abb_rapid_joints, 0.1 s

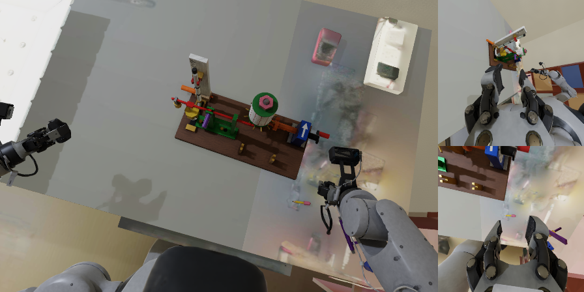R joints 89 -47 -81 -124 51 21 40, 388 -277 201, 35 9 -93, 16 -99 -3, 51. L joints -14 33 7 -107 -61 -18 -55, 335 439 304, 74 -63 -24, -14 -49 86, 32. Camera 242 4 1031, 21 6 -98, 26 -97 0
T_ROB_R: MoveAbsJ [89.1,-46.6,-80.5,-123.6,51.1,21.4,40.0], vmax, fine, tool0;
T_ROB_R: g_MoveTo 50.8;
T_ROB_L: MoveAbsJ [-13.6,33.3,6.7,-107.3,-61.3,-18.2,-55.2], vmax, fine, tool0;
T_ROB_L: g_MoveTo 31.8;

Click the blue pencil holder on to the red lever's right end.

T_ROB_R: MoveAbsJ [99.2,-39.3,-91.2,-127.2,41.2,15.6,43.3], vmax, fine, tool0;
T_ROB_R: g_MoveTo 50.2;
T_ROB_L: g_MoveTo 32.0;
